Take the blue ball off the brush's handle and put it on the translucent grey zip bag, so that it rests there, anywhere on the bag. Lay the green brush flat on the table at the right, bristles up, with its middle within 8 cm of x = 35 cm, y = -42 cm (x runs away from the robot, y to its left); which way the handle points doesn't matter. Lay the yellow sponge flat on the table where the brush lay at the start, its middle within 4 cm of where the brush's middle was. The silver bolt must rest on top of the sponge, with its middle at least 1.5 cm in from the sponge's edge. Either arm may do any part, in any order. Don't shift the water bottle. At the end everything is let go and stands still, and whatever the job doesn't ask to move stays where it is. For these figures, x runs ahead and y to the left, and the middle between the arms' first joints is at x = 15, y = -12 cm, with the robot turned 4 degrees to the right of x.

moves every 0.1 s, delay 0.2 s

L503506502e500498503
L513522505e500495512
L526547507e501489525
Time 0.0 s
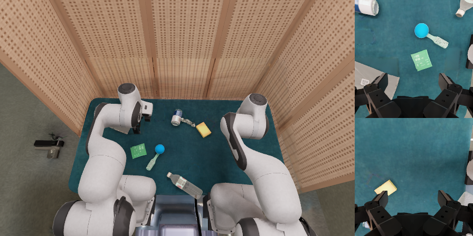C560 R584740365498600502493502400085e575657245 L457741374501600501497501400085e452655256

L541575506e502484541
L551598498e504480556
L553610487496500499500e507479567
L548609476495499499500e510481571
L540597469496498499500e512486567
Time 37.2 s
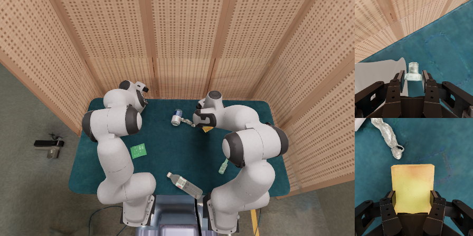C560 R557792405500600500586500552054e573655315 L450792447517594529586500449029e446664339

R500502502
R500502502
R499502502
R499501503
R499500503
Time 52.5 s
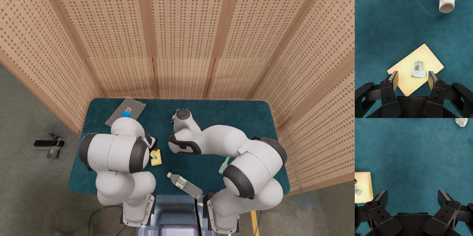C560 R514785370500600500598500519085e567650295 L471801357534593484456501410051e459649299

L482464494500498504500
L487484489499499505500
L490497485497499505500
L491501484496499504500
L491501485496499504500
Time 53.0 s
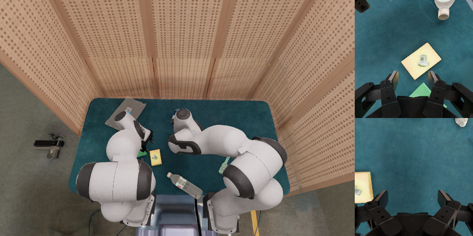C560 R514785370500600500598500519085e567650295 L467787361534593488457505410051e463649281

L492499489497500503500
L494498493
L497497497
L499497499
L500498500
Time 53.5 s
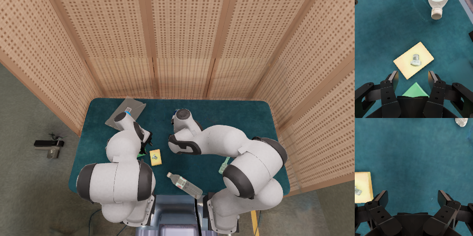C560 R514785370500600500598500519085e567650295 L465788357532594485457500410051e464649280

hold
hold
hold
hold
hold
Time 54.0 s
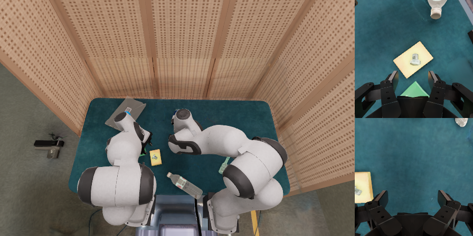C560 R514785370500600500598500519085e567650295 L465787357531594485457500410051e465650278

hold
hold
hold
hold
hold
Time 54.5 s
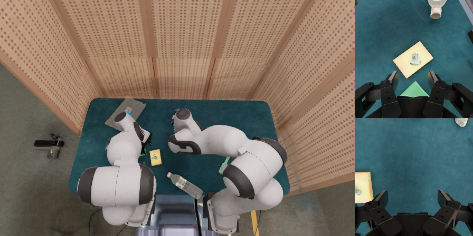C560 R514785370500600500598500519085e567650295 L465787357531594485457500410051e465650278

hold
hold
hold
hold
hold
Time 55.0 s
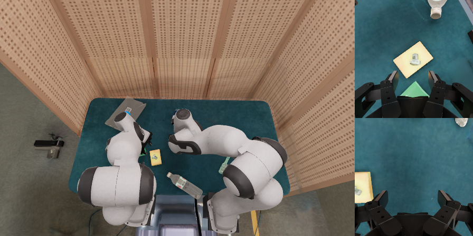C560 R514785370500600500598500519085e567650295 L465787357531594485457500410051e465650278

done
